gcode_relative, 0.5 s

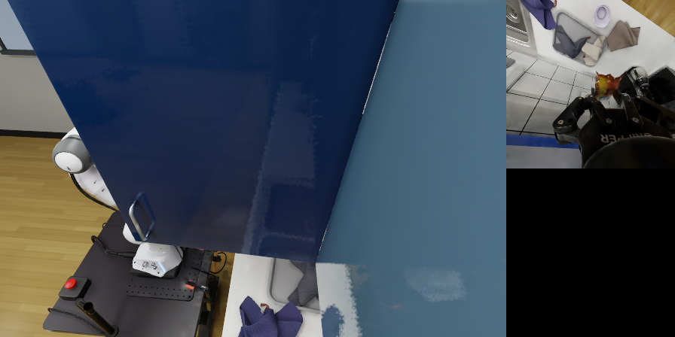R 467 120 545, 50 13 -86, -38 92 -8, 46. Camera 454 -594 1111, -6 75 -65, 100 8 0

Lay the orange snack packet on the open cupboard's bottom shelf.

G91 G1 X25.0 Y-102.5 Z98.6 A3.9 B-11.2 C-20.8 S45.0
